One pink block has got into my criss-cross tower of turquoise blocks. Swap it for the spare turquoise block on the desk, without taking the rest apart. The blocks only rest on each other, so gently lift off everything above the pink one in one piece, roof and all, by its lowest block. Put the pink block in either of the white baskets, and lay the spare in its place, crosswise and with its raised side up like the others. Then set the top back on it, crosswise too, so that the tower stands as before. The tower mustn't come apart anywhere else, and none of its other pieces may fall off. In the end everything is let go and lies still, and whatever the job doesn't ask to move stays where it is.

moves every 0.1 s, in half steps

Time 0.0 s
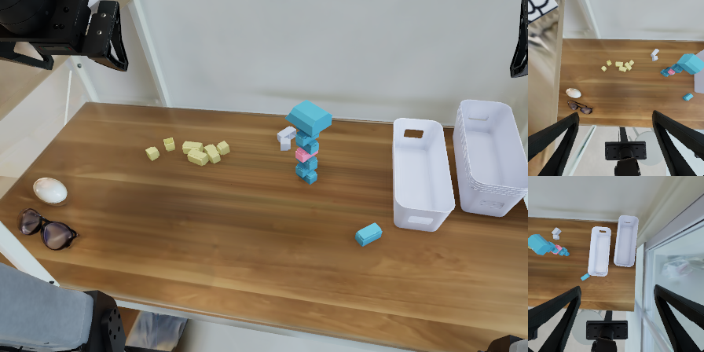C546 R577559338506587548599499488098 L441559354506588547599501486098

R490508506498496500500 L508508502502504498500
R481514510498494500500 L518516504507506497500
R471526518494490499500 L539530509516514491500
R464530525494486499500 L558536509521520486500
R473524521496492499500 L551528501517518487500
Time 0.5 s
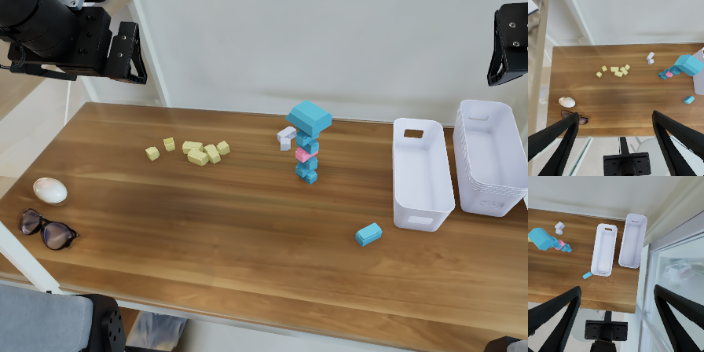C546 R572563340503589546600499496098 L446566356511584553598500480098

R473526521496492499495 L557532502516520485500
R471526522496492499495 L562538507520522484500
R471524520496492499500 L561538503518520485500
R471526520494492499500 L563540502518520483494
R469528522494492499500 L566542506520522482494
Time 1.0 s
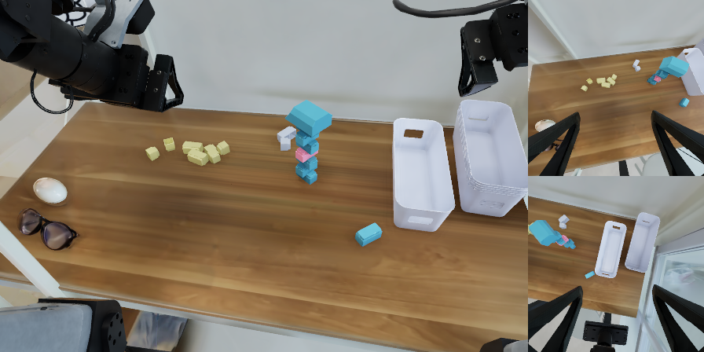C546 R566568344500590543600498504094 L457575360525574563594497466094

R473526521496494499500 L557538500516520483500
R471528520494494499500 L559542501514520483500
R469528522494492499500 L567540504520522482500
R471526520496492499500 L561538501516520485500
R471528520494492499495 L560544499514522485495
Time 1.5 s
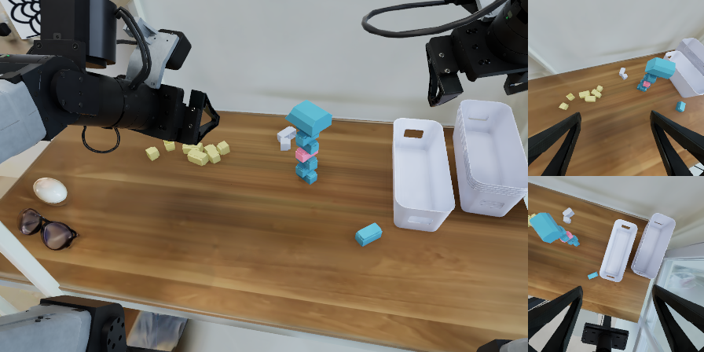C546 R560574348498592540599497512093 L469585362540562568588495453092

R469528522494492499495 L562542505518522483500
R471526520496492499500 L557540500514520485500
R471528520496492499500 L560546499512522484500
R467528519494490499500 L565550504516524485500
R469526520494492499500 L558552498511522486500
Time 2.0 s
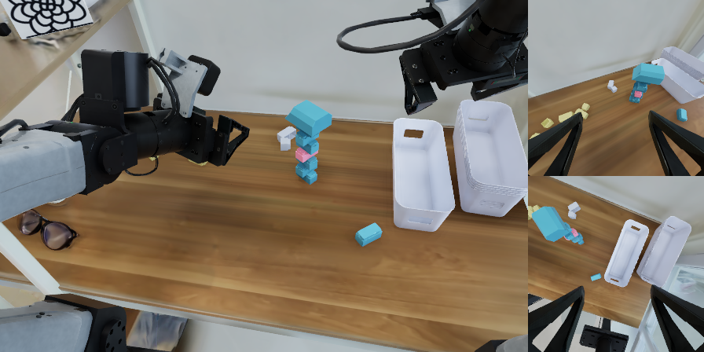C546 R554579352496593536598497519089 L480594365555545571580496440088

R469528522494490499500 L558556496509522488500
R466526523497490497500 L563554502513524487500
R469524520497490497500 L558552498509522488500
R469524520497490497494 L556560496506522489494
R469526522497490497494 L559552501511522488494
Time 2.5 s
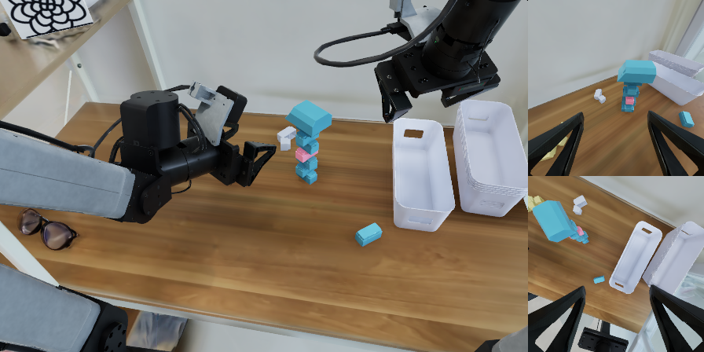C546 R547584356494594532596497526085 L491603368567530568571500430084

R469524522496490499500 L557554500506522489500
R474520517498490500500 L551552501501518494500
R480510516500492500500 L544536504501514494500
R483506513500494500500 L539522509501510494500
R483506511500494500500 L534510514503508495500
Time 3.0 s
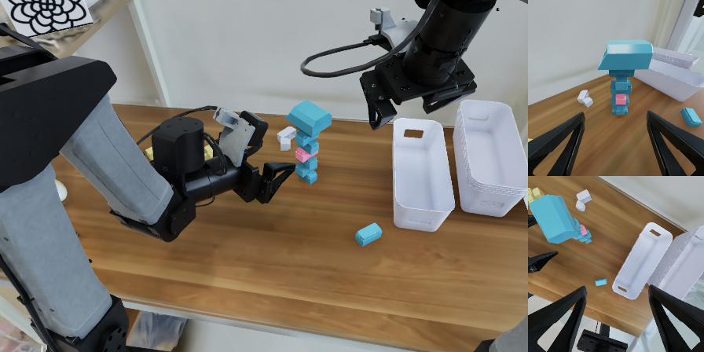C546 R544589358493596529595497530084 L499614368574527562565499424083

R485502513502494500500 L531498517506506493500
R485498513502494500500 L530488521508506493500
R488496510 L528486521506504493500
R490494510 L528486522505504495500
R492490510506498501500 L528486522505502495500
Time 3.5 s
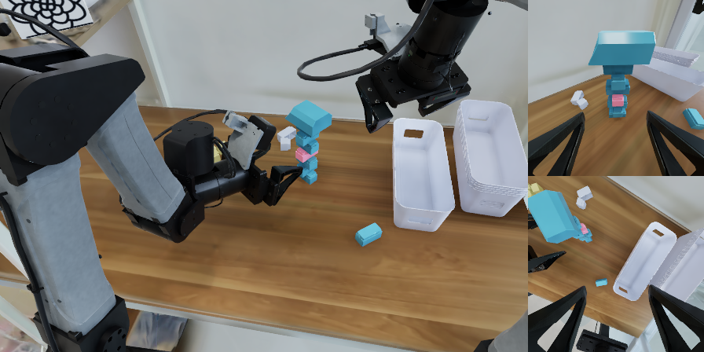C546 R543590358493596527595498532084 L502617369575526561563499422083

R492490510506498501500 L525486524505502495500
R492490508 L520484521505500495500
R492490507 L516480520505500495500
R494490507 L514478519507500495500
R496492507 L512478519507500495500
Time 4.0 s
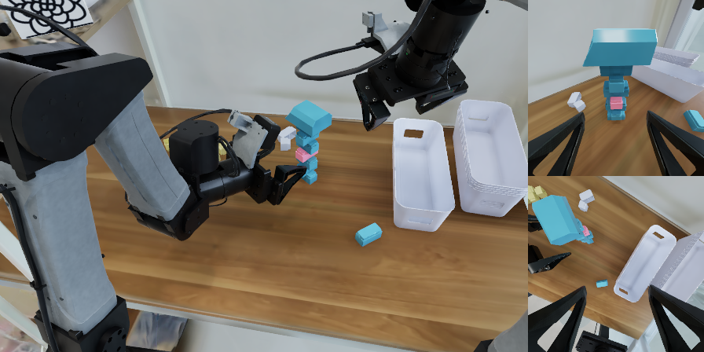C546 R542589359493595529595497533084 L504617370576526560562499422083

R499494504 L513480517505500495500
L513482517505500495500
L510486512505500495500
L505492507
hold
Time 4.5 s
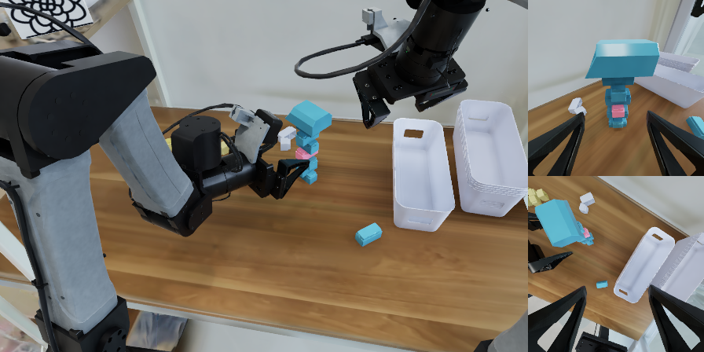C546 R542589360493595530595497533084 L505615372577523560562499422083

hold
hold
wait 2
L505500503
L509502506
L520502513502496500500
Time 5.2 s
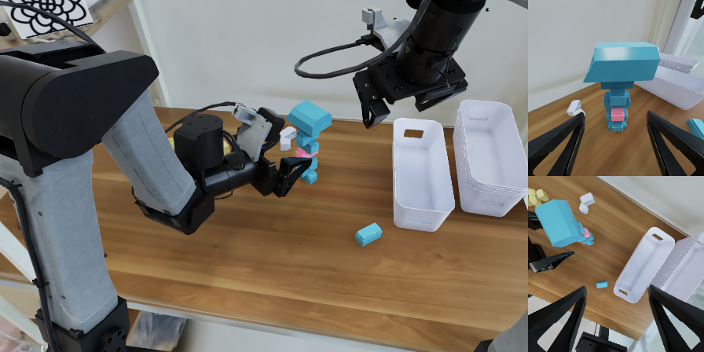C546 R542589360493595530595497533084 L507615373577522560561499421083

L523504517
L519502516502494500500
L513502517502492500495
L509502514502494500495
L511502515502494500500
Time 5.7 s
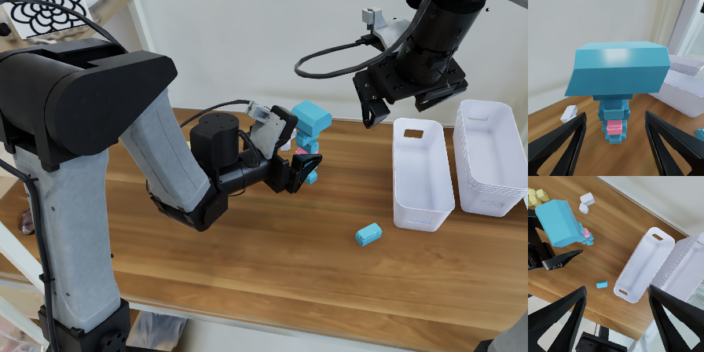C546 R542589360493595530595497533084 L512615375576521561563500422079

L509502514
L508502512
L508502512
L508502512500494500500
L504504509500496500495
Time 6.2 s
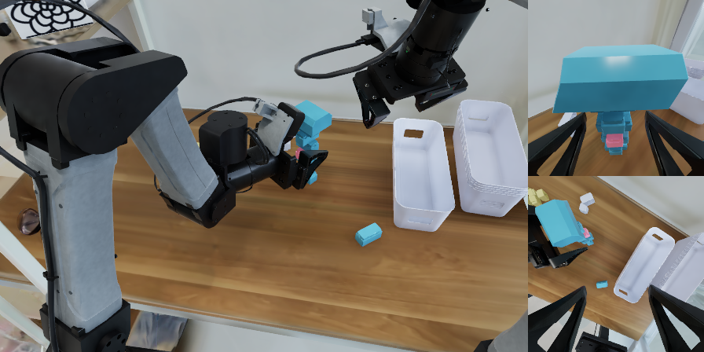C546 R542589360493595530595497533084 L514615377575521563564501423077

L499504506500496502495
L497504503500496502492
L497502503500496500492
L498502502500498500492
L497502503500498500492
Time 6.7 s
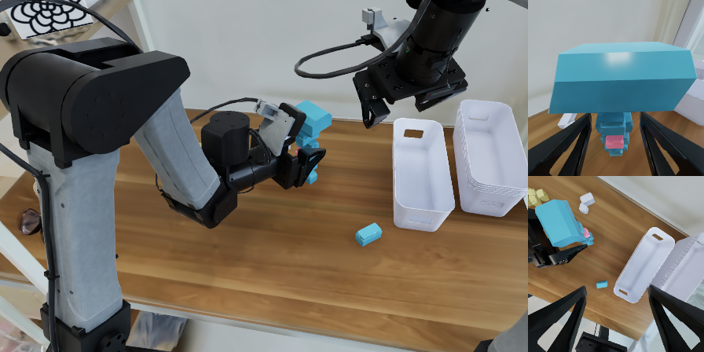C546 R542589360493595530595497533084 L514616377575521563565501424064

L498502502500498500492
L498500502500498500492
L498500502500500500492
L498500500500500500492
L500500500500500500492
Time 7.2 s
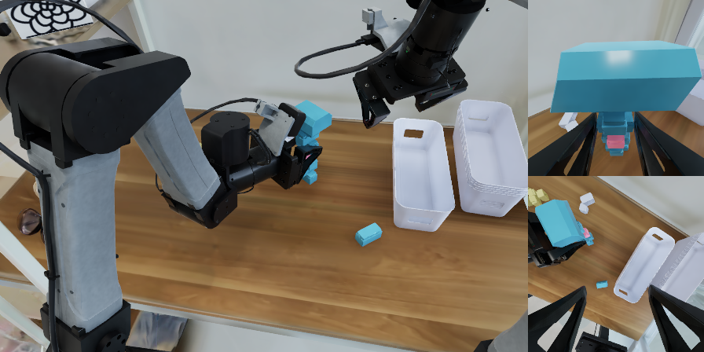C546 R542589360493595530595497533084 L514616378574521564565501424048

L500500500500500500495
hold
hold
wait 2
L500500500500500500495
L500500500500500500495
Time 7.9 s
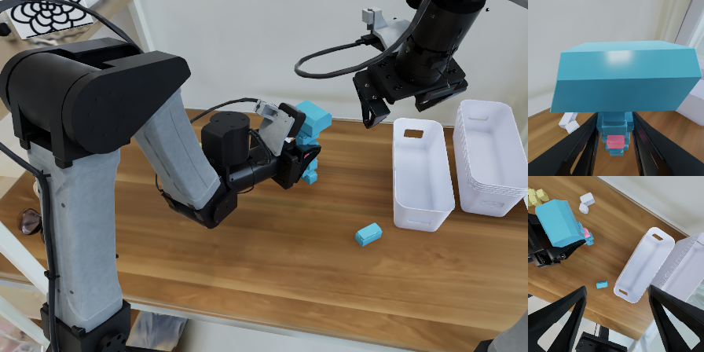C546 R542589360493595530595497533084 L514616378574521564565501424042

L500500500500500500492
L500500500500500500492
L500500500500500500492
L500500500500500500495
L500500500500500500495
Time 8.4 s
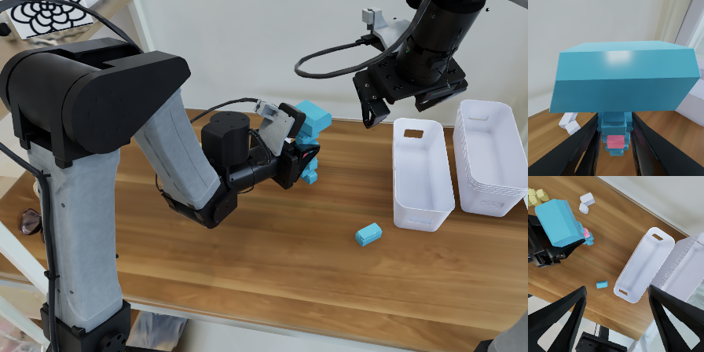C546 R542589360493595530595497533084 L514616378574521564565501424038

L500500500500500500506
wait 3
L500496500
L500492500
L500484500502500498500
L500476502505500497500
L499468504
L497460503502500498500
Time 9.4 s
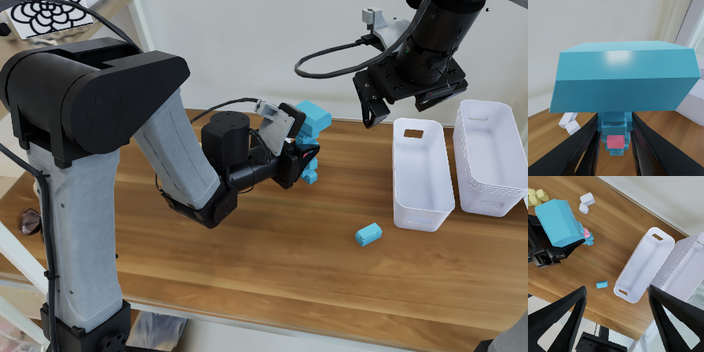C546 R542589360493595530595497533084 L514616378574522564565501424038

L491454514
L487450524504502499500
R493508505498496498500 L475454538
R485514511497494497500 L468456544507502497500
R471526520494488499500 L465460546509504498500
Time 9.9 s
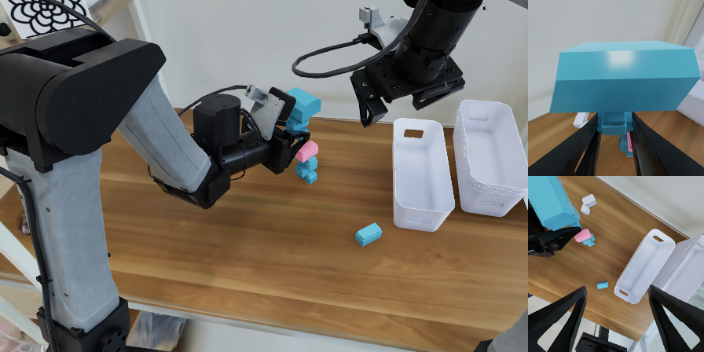C546 R541588360492595530594497534084 L509613384572524565568499426038

R461542526490484498500 L465464546509506498500
R455552529488482497494 L465468546509508498500
R452552530490482498494 L465478546506510499500
R454548533493482496495 L468488544504510501500
R454546531492480498500 L468498542502510502500
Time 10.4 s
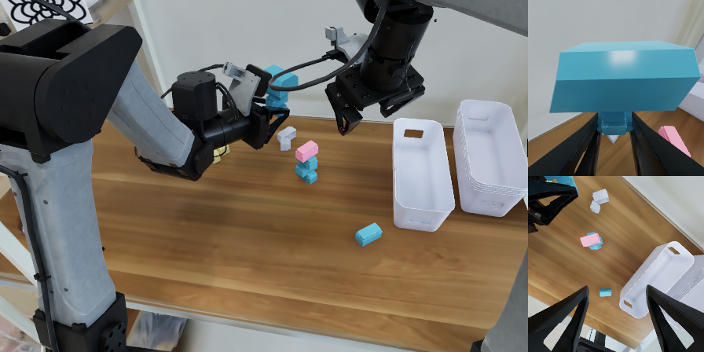C546 R532596366492597523590497544077 L500608396572521566568499427038

R452548532492480498500 L469496540502510502500
R452550532490480498500 L466494542504510501500
R450552530490480498500 L466492544504508501500
R453550527490480500500 L469494538504508501500
R466540517492486500500 L480496524503508503500
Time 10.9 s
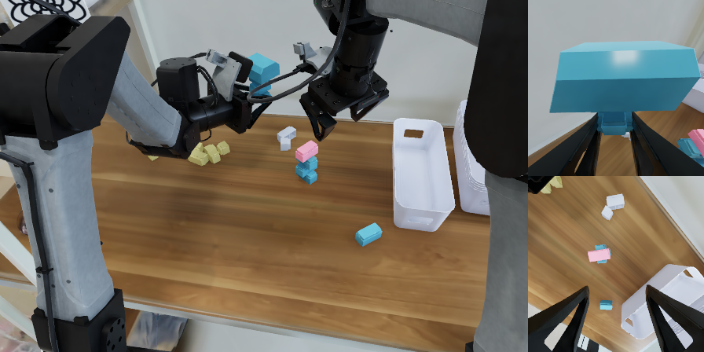C546 R524604373491598518584497555076 L493608406572521566568499426038

R471534512492488500495 L486496515503508503500
R471532510492488500495 L490498510502508502500
R472532508492488500500 L489498512502508500500
R474534505490490500500 L490498510502506500500
R479532502490492500500 L492500508502506500500
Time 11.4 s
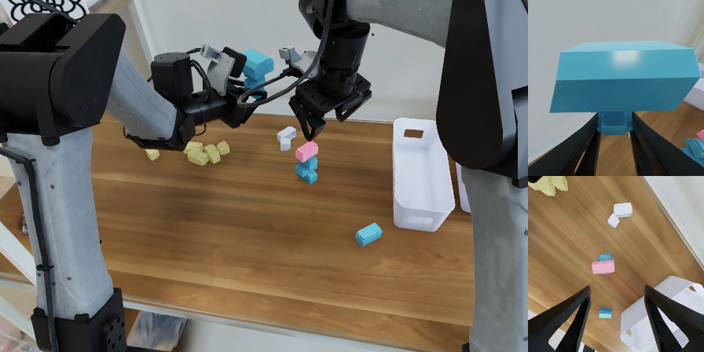C546 R519607376491598517580497560072 L491607409573521565567499426038

R481530502491492502500 L493500505
R482530500491492502500 L493500505
R482530500490492500500 L493500505
R482530500490492500500 L495500505
R486528497492494500500 L495500503
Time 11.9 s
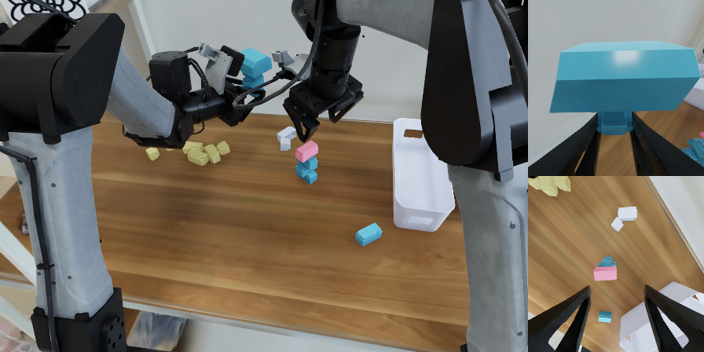C546 R517609378490598515578498562072 L490607410573520565566499425038

R491524494492496500500
R493520492492498500500
R493520494494498501500
R493522494494498501500
R493522492492498500500
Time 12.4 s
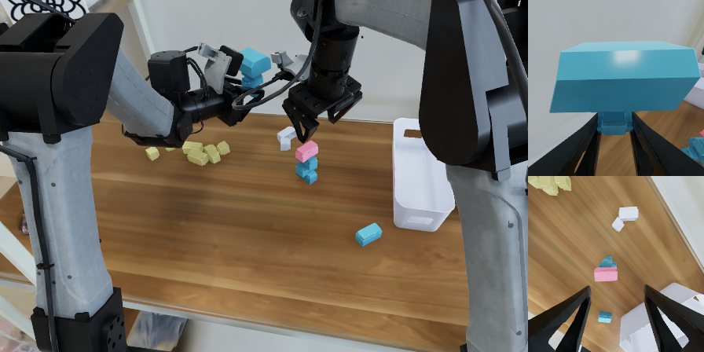C546 R517609378490598515578498563072 L489607410574521564566500425038

R494522490492498500500
R495514495
R498504498
hold
hold
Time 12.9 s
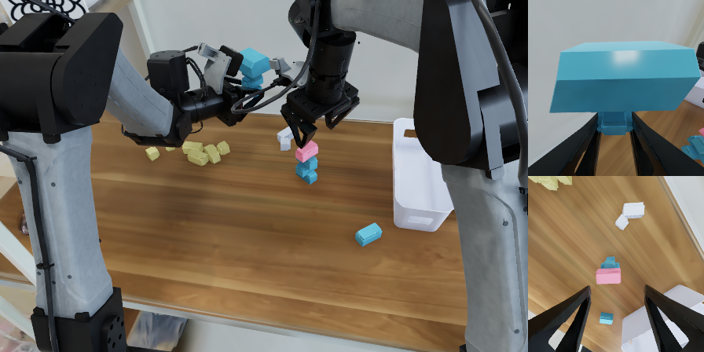C546 R516611377490599512577500563072 L489607410575520563565500424038

hold
R496504499502500500500
R492506498
R485514495505500503500
R477520495509502504500
R484510488506502501500
R494500490
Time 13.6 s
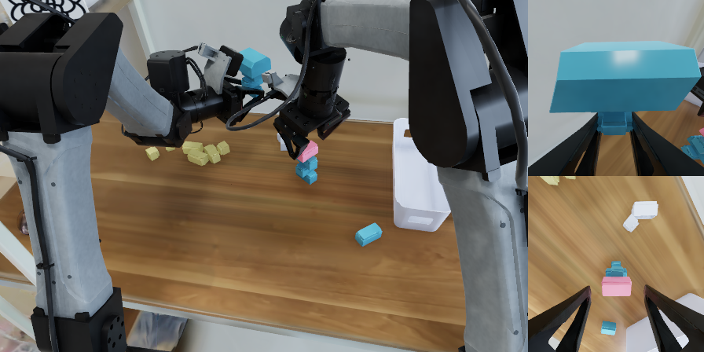C546 R512617376489599513576500565072 L489607410575520563565500424038

R500496498504504501500
R507498497502506500500
R506498499500506500500
R507504497
R507508497498506498500
R507514497497506497500
R507516497497504497500
R507516497497504497495
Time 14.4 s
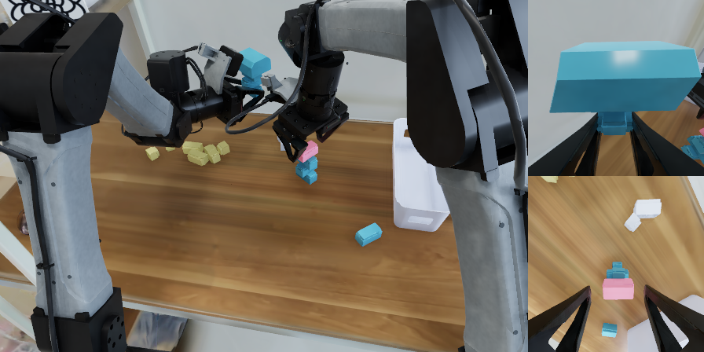C546 R512619376489599512576500565070 L489607410575520563565500424038

R507512497498504498495
R507510497498504498492
R507510497498504498492
R507508497498504498492
R507508497498504498492
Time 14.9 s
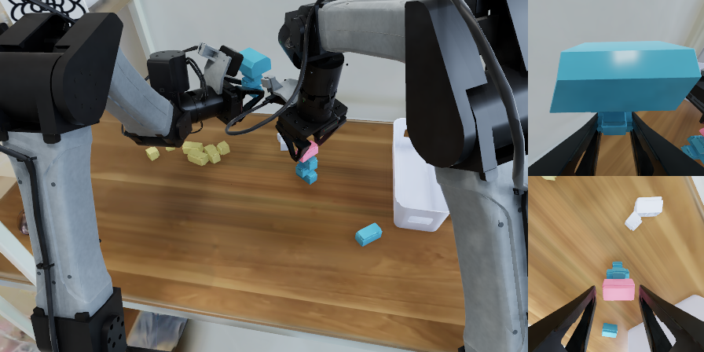C546 R512619376489599512576501565056 L489607410575520563565500424038

R504508499498504498492
R504506501500504498492
R504504501500502500493
hold
hold
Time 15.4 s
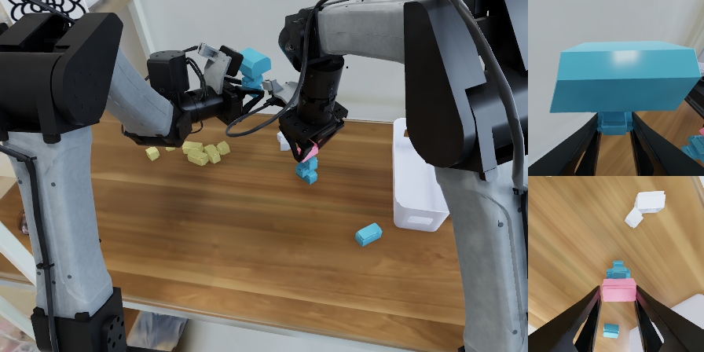C546 R512620375489599511577501564045 L489607410575520563565500424039

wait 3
R500498500500500500495
R500500500500500500495
R500498502500500500492
R500498500500500500492
R500498502500500500492
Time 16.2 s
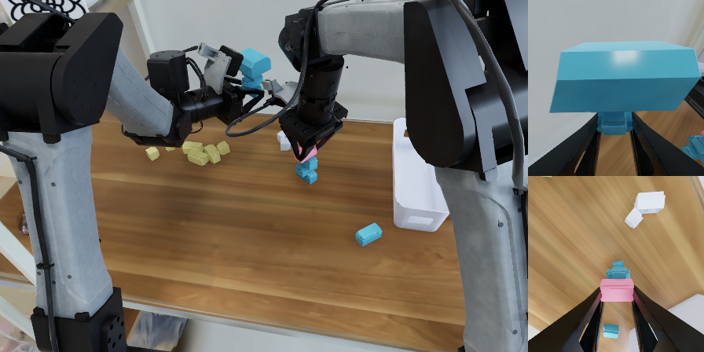C546 R512620375489599511577501564038 L489607410575520563565500424039

R500498500500500500495
R500498502500500500495
R500498502500500500506
R500498502
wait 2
R498490502502500500500
R497482503506500501500
R499468506510500502500
R499456506511500505500
R505438503509498504500
R512420501510494502500
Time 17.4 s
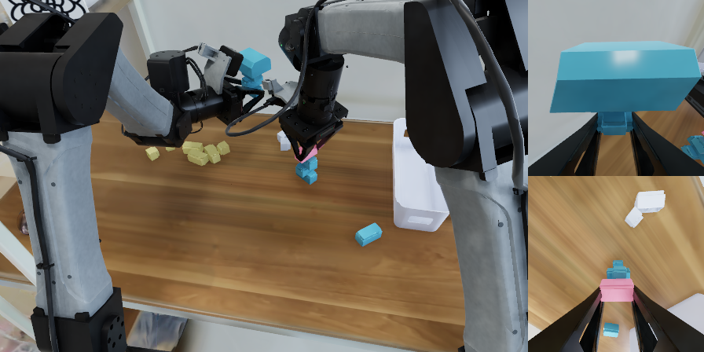C546 R513619375490599510577501564038 L489607410575520563565500424039

R536416494510482500500
R560422489510472500500
R559436491510474500500
R565454482505468497500
R569472466499462494500
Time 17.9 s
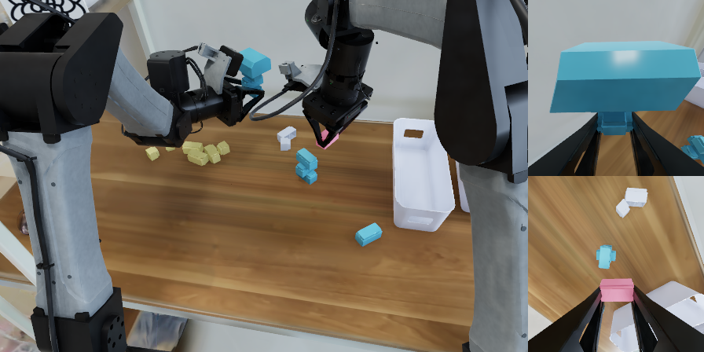C546 R523611373491599510569499573038 L489607410575520563565500424039

R570478462497462493500
R576474463499460496500
R578472464501458494500
R573472465501458496500
R574478463499458494500
